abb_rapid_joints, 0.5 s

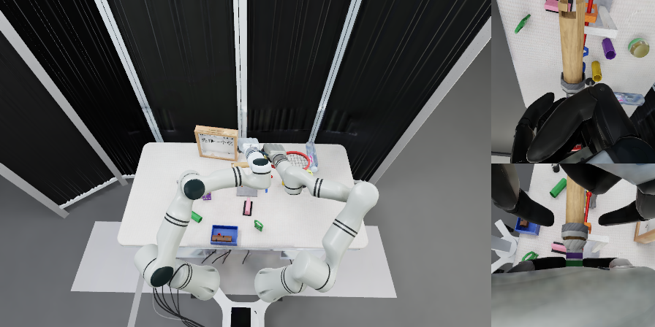R joints 74 -48 49 -109 51 54 -84, 467 -85 316, -10 58 -81, 99 13 -3, 19, tips -15 99 106, -32 118 133, -29 87 77, -41 86 60, -60 81 54. L joints -128 -74 -29 -58 -77 81 100, 466 -43 351, -2 -33 -94, 99 10 -5, 46, tips 19 90 118, 42 127 140, 36 84 80, 49 85 63, 64 81 53. Camera -173 -37 1255, 56 2 -83, 3 -100 -1
T_ROB_R: MoveAbsJ [73.5,-48.4,48.9,-109.3,50.6,53.8,-83.7], vmax, fine, tool0;
T_ROB_R: g_MoveTo 19.3;
T_ROB_R: Set_thumb [-14.7,98.6,105.8];
T_ROB_R: Set_index [-32.1,117.5,133.0];
T_ROB_R: Set_middle [-28.6,87.0,77.4];
T_ROB_R: Set_ring [-40.8,85.8,59.8];
T_ROB_R: Set_little [-59.9,81.0,54.4];
T_ROB_L: MoveAbsJ [-128.4,-74.5,-28.6,-58.1,-77.3,80.6,100.1], vmax, fine, tool0;
T_ROB_L: g_MoveTo 45.7;
T_ROB_L: Set_thumb [18.9,89.9,118.1];
T_ROB_L: Set_index [42.4,126.6,140.5];
T_ROB_L: Set_middle [35.6,84.3,80.5];
T_ROB_L: Set_ring [48.5,85.4,63.3];
T_ROB_L: Set_little [64.2,81.0,53.3];

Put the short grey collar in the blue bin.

T_ROB_R: g_MoveTo 0.0;
T_ROB_R: Set_thumb [-14.8,98.5,106.1];
T_ROB_R: Set_index [-32.1,117.1,132.9];
T_ROB_L: MoveAbsJ [-127.7,-76.1,-27.4,-60.7,-75.6,80.1,95.7], vmax, fine, tool0;
T_ROB_L: g_MoveTo 52.0;
T_ROB_L: Set_index [42.4,126.4,140.4];
T_ROB_L: Set_little [64.1,81.0,53.2];
